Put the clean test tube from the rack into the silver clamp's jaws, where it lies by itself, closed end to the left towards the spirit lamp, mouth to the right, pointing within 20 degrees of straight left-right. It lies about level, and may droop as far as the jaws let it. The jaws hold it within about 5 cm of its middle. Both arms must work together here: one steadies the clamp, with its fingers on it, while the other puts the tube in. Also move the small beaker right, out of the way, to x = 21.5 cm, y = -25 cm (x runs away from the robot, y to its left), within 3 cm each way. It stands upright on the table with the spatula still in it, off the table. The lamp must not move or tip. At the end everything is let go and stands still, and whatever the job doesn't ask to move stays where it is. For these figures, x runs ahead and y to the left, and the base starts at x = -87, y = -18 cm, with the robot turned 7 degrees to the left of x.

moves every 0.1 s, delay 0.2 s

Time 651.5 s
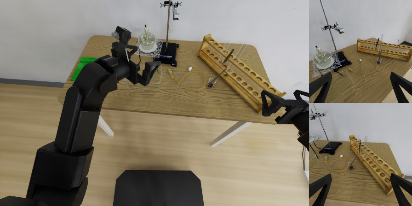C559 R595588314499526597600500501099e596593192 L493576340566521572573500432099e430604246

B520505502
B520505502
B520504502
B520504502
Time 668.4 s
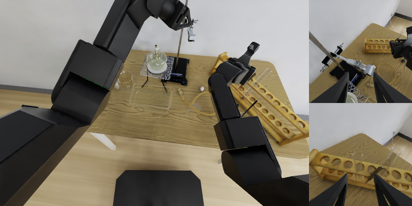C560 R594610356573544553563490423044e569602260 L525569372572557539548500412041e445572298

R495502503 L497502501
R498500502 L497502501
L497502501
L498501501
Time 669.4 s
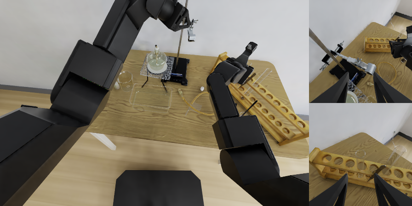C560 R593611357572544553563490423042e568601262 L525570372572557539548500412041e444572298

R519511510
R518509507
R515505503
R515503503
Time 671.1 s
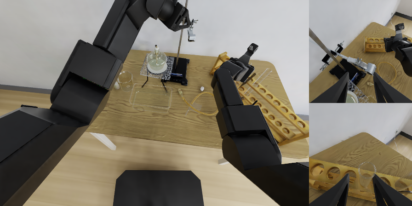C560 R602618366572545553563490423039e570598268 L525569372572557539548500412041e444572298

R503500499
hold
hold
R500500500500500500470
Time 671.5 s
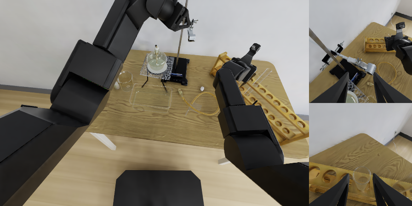C560 R604618365573544553562490423039e571598268 L525569372572557539548500412041e444572298

R500500500500500500470
R500500500500500500484
R500500500500500500491
R500500500500500500491
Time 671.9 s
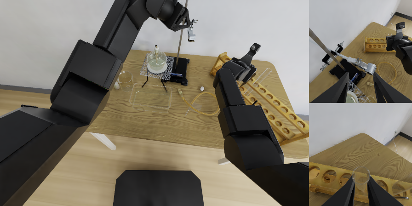C560 R604618365572545553562490423019e571598268 L525569372572557539548500412041e444572298

R500500500500500500491
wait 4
R501498500501500502490
R503495499501500504490
R503493499502500505490
R503490500504500504490
R504489499504500504490
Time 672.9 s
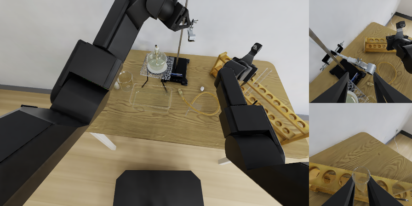C560 R604618365571547553563492423019e572598267 L525569372572557539548500412041e444572298

R504489498504500504490
R504484499503500502490
R503481499
R502476500
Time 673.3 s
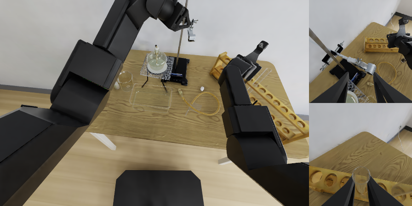C560 R605615365567551554563499422019e573598267 L525569372572557539548500412041e444572298

R501474502
R498473503503499499490
R498472503503499499490
R499468504503499498490
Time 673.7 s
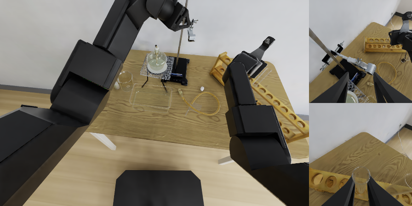C560 R606610364567552553563499422019e576597267 L525569372572557539548500412041e444572298

R499469504503499498490
R499469504503499498490
R498470503503499498490
R497470504503499498490
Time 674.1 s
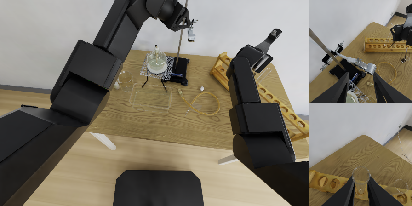C560 R607602365567552553563499422019e578596268 L525569372572557539548500412041e444572298

R497471503503499499490
R497470503503499499490
R498470502503500498490
R498465503503499498490
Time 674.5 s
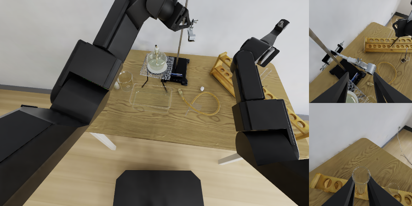C560 R607595365567552553563499422019e579594270 L525569372572557539548500412041e444572298

R497462503503499499490
R498469503504499498490
R497482503504499498490
R496494501
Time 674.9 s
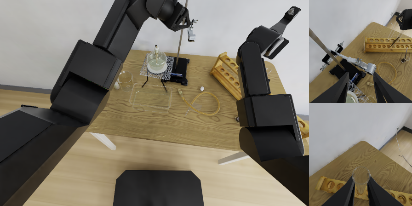C560 R607585365567551554562500422019e581592272 L525569372572557539548500412041e444572298

R496495500
R495496500
R496496500
R497496500
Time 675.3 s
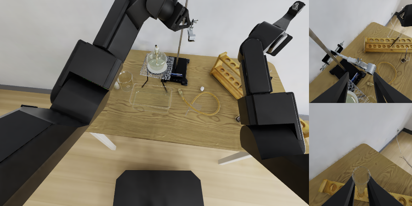C560 R607584366567550554563500422019e582591273 L525569372572557539548500412041e444572298

R498497500
R498499500
hold
hold
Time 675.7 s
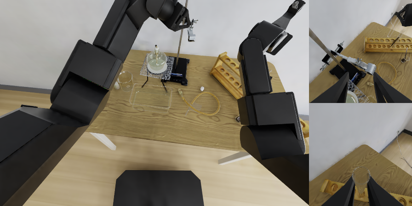C560 R606583366567549555563500422019e582591273 L525569372572557539548500412041e444572298

hold
R497500501501498505490 L508505505500500500493
R495500502502497509490 L515511510500500500493
R495499502503496514490 L520515512499500501490
R496499502504496518490 L526514508498501500494
R496496502506497518490 L525509503499502500494
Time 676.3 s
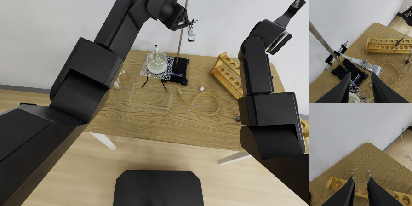C560 R604584367559555559566509426019e581591273 L525573377571557542550501414032e445570300

R494496503506496519490 L519506502
R491497504505495520490 L512503500e504492505
R492495504506496519490 L510500498e501493504
R493493505506496519490 L507499497
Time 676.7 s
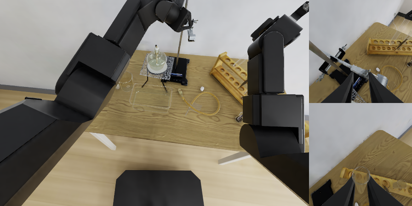C560 R601585367538565566567530432019e581592272 L531576379571557540549500413026e449567302

R492494504506496519490 L504499499
R493494505506496519490 L503503498
R492495505506496520490 L502506498
R492495505505496520490 L501510498
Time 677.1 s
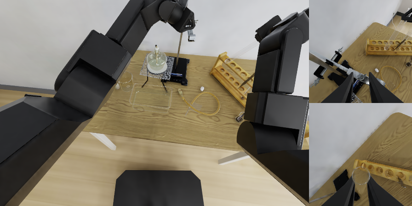C560 R597585369515567573561552440019e579593272 L533575378572557540548500412026e449566302

R492494504505496519490 L500513498
R492495505506496519490 L499515498e495500500
R492497505505496520490 L498515497e494500499
R493499505504496520490 L496513498
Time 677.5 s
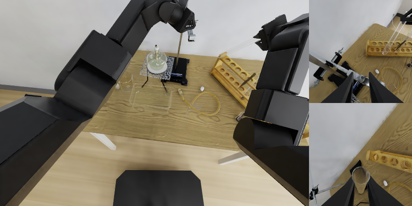C560 R593583370492562578549571448019e577593273 L534576378573556540548500412026e449566303

R492500506504495520490e499498503 L497507500
R492503506503495520490e500499501 L499506499
R495504505502496519490 L499506499
R497502505503496520490 L500506499
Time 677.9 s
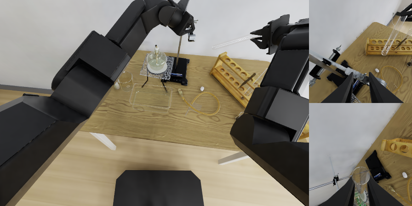C560 R588582372469551580532585458019e575593273 L533578378572557540548501412026e447566303

R495500506504496520490 L500506498
R490502505503496519490e500499501 L500504498
R488504505502495518490e502500499 L500503499
R491507502500497509490 L500503498e496497501
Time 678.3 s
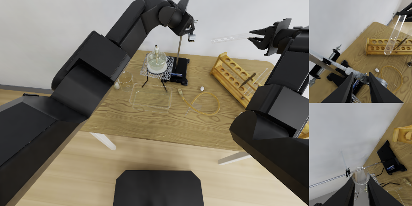C560 R587580373454537581513593465019e574593274 L533579378572557540548501412026e447566303

R495508501498500504490 L500503498e496497501
R494504500 L498502499
R491503500e502503495 L499502500
R489503499e503503494 L499502500
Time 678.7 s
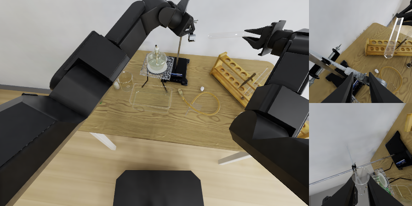C560 R583581374447531579504594466019e574594273 L533579378572556540548500412026e447565303

R490504497
R497501499500500501490 L499502500
R497498500 L499502500499500500485
L499502500499500500485
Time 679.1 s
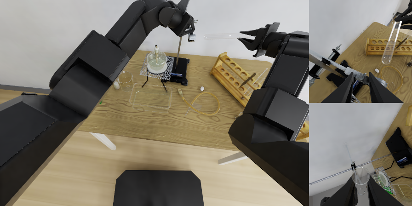C560 R579582374447531579503594466019e574594272 L533579378572556540548500412026e447565303

L499503500499500500491
L499503500499500500494
L499503500499500500494
L499504500499500500494
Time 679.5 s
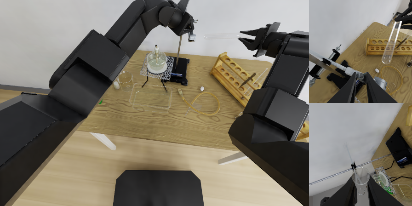C560 R579582374447530579502594466019e574594272 L533578378572557540548501412017e446565303

L499503500499500500504
L499503500
L499503500
L499503500
L499503500
L499503500
L499503500
L499503500
L499503500
R496502501500499500490 L499503500
R494503501500497500490 L499503500
R492504501500497500490 L499503500
R492505502 L499503500
R490506501e504501497 L499503500
R489506501e505501496 L499503500
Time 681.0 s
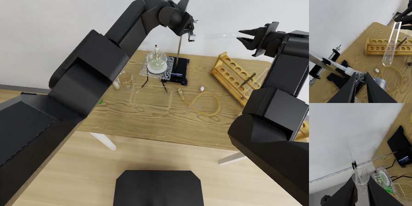C560 R577581374445529578503594467019e573595272 L533578378572557540548501412017e446565303

R495509498498498498490 L499503500
R502505498 L499503500
R504503499 L499503500
R504503499 L499503500
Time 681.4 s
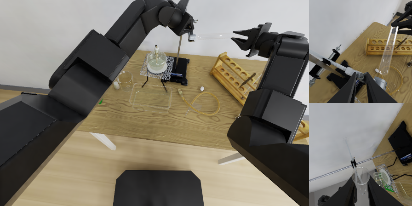C560 R573582374443529577502594467019e573595272 L533578378572557540548501412017e446565303

R504502499 L499503500
R504503499 L499503500
R504503499 L499503500
R503503499 L499503500
R501502500 L499503500
L499503500
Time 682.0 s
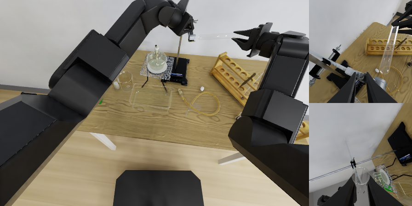C560 R574583374444529577503594467019e574595271 L533578378572557540548501412017e446565303

L499503500
L499503500
R498501500 L499503500
R494501500 L499503500
R493502499 L499503500
R491501499 L499503500
R489500499 L499503500
R485498500 L499503500
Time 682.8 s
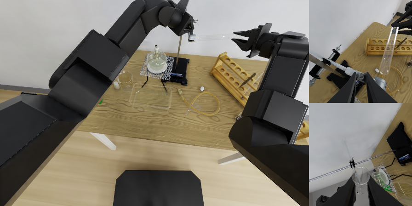C560 R574584374444530577504594466019e574595271 L533578378572557540548501412017e446565303

R484497500 L499503500
R486497499 L499503500
R487497499 L499503500
R489497499 L499503500
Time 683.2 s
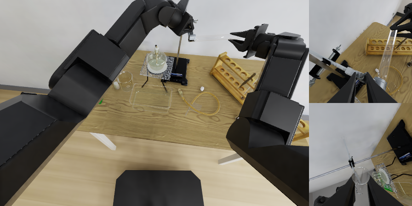C560 R570584374443530577503594466019e572595271 L533578378572557540548501412017e446565303

R488498499 L499503500
R487499499 L499503500
R485499498 L499503500
R485499498 L500503500
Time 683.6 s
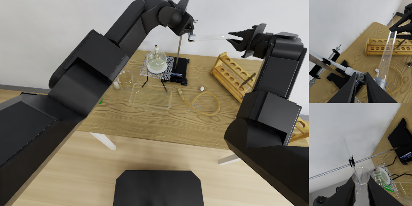C560 R568583374444530577504594466019e571596271 L533578378572557540548501412017e446565303

R486499498 L500503500
R486499499 L499503500
R485499498 L499503500
R486498498e496502497 L500503500
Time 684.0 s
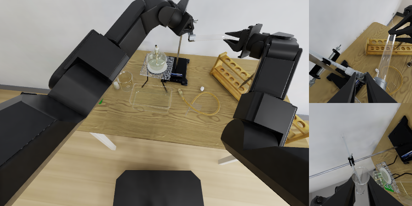C560 R565583374444530577504594466019e569596271 L533578378572557540548501412017e446565303

R487498498e497502497 L499503501
R489499498 L500503500
R490498499 L500503500
R488498498 L499503500
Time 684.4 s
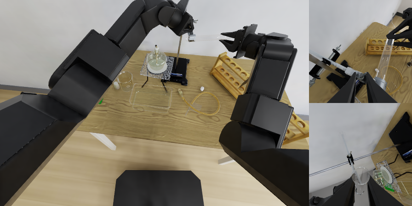C560 R562584374444530577504594466019e568597270 L533578378572557540548500412017e446565303

R485498498 L500503500
R485498499 L500503500
R486498499 L499503500
R486498498 L500503500
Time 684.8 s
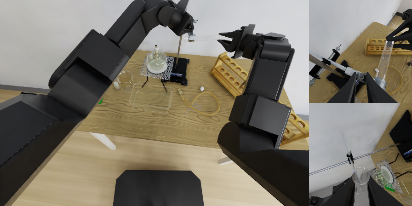C560 R560584374444530577504594466019e567597270 L533578378572557540548500412017e446565303

R486498498 L499503500
R486498499e496502498 L500503500
R487498499e498501498 L499503500
R490500498 L499503500
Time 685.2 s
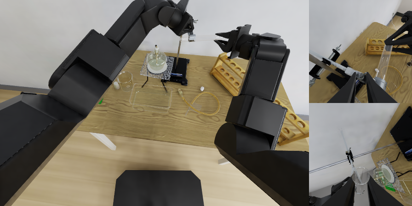C560 R556584374444530577503594466019e565598270 L533578378572557540548500412017e446565303

R492499498 L500503500
R490499498 L500503500
R488499498 L500503500
R485499499 L499503500
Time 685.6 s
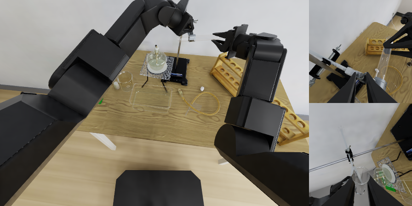C560 R554584373444530577504594466019e564598269 L533578378572557540548500412017e446565303

R485498499 L499503500
R486498498e498501498 L500503500
R487499498e499502497 L500503500
R488500498 L499503500
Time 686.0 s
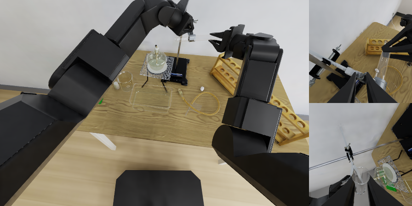C560 R551584374444530577503594466019e563598269 L533578378572557540548500412017e446565303

R491498499 L500503500
R490498499 L500503500
R491499499 L499503500
R492499499 L500503500
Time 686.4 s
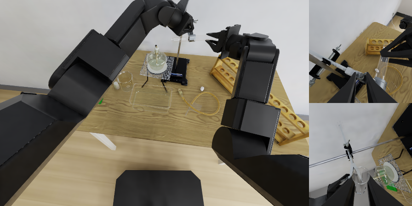C560 R548584373444530577504594466019e563598269 L533578378572557540548500412017e446565303

R493499498 L500503500
R493499498 L500503500
R494499499e500501498 L500503500
R496499499e501500499 L500503500
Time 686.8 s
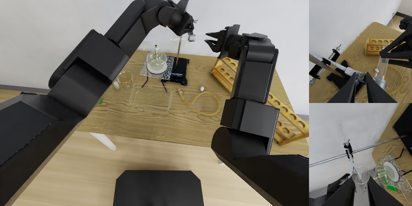C560 R547584373444530577504594466019e562599269 L533578378572557540548500412017e446565303

L500503500
L500504500
R502498501 L500503500
R502498501 L500503500
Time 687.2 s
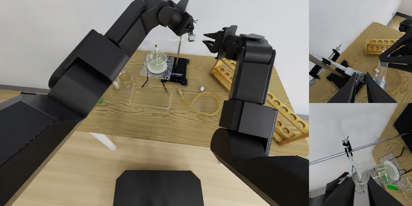C560 R545584373443530577504594466019e562599268 L533578378572557540548500412017e446565303

R502498500500501500526 L499503500
R501498500500501500526 L500503500
R500498501501500500518 L500503500
L500503500
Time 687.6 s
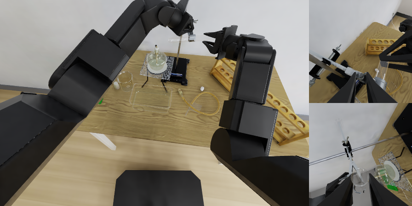C560 R546584373444530577503594466042e562599268 L533578378572557540548500412017e446565303

L500503500
L500503500
L500503500
R502499497 L500503500499499500514
R504498495 L499503500499499500511
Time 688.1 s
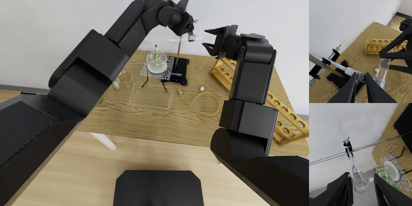C560 R546584373444530577503594466043e562599268 L533578378572557540548500412017e446565303

R509495489 L500503500500500500507
R514494484 L501502500
R522491477 L500495499500500500512
R526488473 L499488499499500500512
